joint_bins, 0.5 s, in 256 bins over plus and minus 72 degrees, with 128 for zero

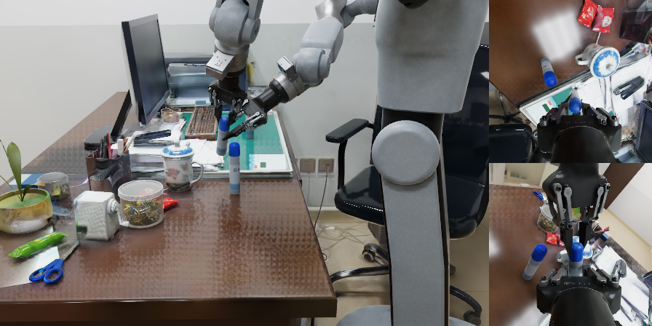R joints 4 59 -82 115 59 -27 40, 452 96 138, 64 55 -54, 77 -43 48, 27. L joints -68 -79 151 -119 95 20 1, 439 115 173, 30 -41 -86, 95 6 30, 27. Camera -62 1186 488, 36 -87 -34, -92 -38 -1

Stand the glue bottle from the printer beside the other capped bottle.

128 129 128 128 128 128 129 0 126 138 124 127 135 119 127 0
